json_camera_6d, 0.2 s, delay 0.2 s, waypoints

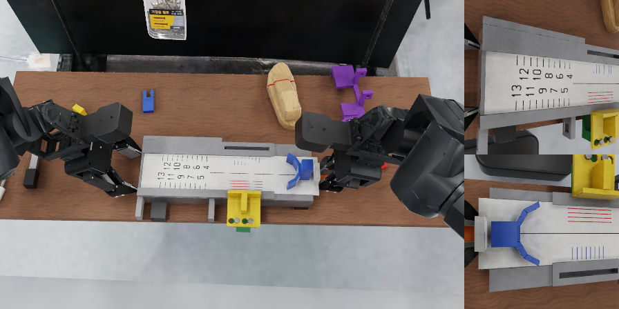R 161 42 878, -35 38 85, 3 -91 42, 16. L -174 30 886, 57 36 74, -1 90 -43, 62. Camera 936, 0 -42 -91
{"right": {"position": [0.161, 0.042, 0.878], "rotation": [-0.935, -0.174, -0.310, 0.031, -0.909, 0.417], "gripper": 0.016}, "left": {"position": [-0.174, 0.030, 0.886], "rotation": [0.824, -0.231, -0.517, -0.014, 0.904, -0.427], "gripper": 0.062}}

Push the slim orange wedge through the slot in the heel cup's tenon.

{"right": {"position": [0.159, 0.043, 0.878], "rotation": [-0.933, -0.173, -0.316, 0.027, -0.909, 0.416], "gripper": 0.028}, "left": {"position": [-0.174, 0.031, 0.886], "rotation": [0.832, -0.221, -0.509, -0.020, 0.905, -0.425], "gripper": 0.062}}
